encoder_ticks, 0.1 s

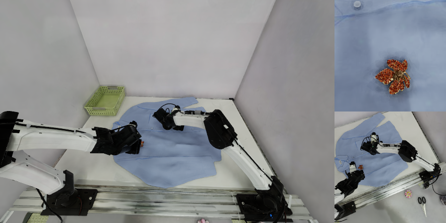R joints 49 151 123 -40 48 60, 463 -51 6, 73 -30 -62, 36 93 -2, 93. L joints -59 80 41 -22 -29 -41, 233 178 74, 64 -11 -76, -18 -98 -1, 64. Camera -172 4 652, 75 1 -66, 2 -100 2
2607,3770,3449,1595,2598,2729,93,1374,2956,2516,1794,1718,1578,64

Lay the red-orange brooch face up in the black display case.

2619,3693,3474,1536,2591,2733,93,1375,2956,2516,1794,1718,1578,64
